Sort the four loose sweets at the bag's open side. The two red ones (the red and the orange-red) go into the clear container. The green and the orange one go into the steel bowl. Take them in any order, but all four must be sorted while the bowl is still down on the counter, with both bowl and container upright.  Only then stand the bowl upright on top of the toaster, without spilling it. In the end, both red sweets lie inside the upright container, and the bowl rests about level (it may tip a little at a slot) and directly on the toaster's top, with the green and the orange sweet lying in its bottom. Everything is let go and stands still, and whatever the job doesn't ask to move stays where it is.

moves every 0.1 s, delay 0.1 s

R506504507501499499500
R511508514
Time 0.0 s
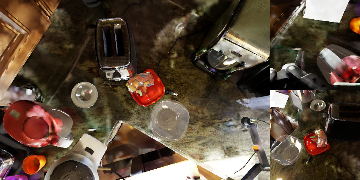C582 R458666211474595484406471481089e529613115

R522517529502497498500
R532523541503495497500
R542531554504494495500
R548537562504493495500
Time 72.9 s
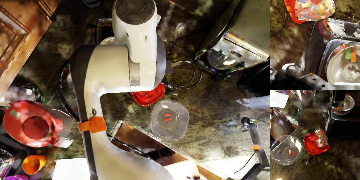C582 R502673297499600500404499472089e512606176

done
